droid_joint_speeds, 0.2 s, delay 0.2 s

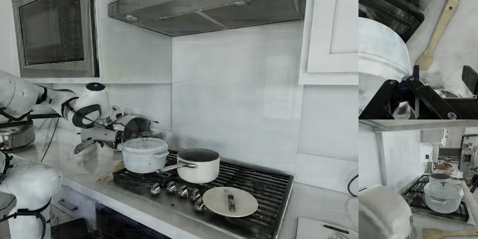R joints 40 -55 -17 -164 8 137 -35, 324 201 187, 24 48 -85, -83 55 7, 62. Camera 72 -816 489, 53 83 -17, 84 -54 0

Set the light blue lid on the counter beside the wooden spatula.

[0.31, 0.45, -0.35, 0.49, 0.03, -0.06, -0.39, 0.29]
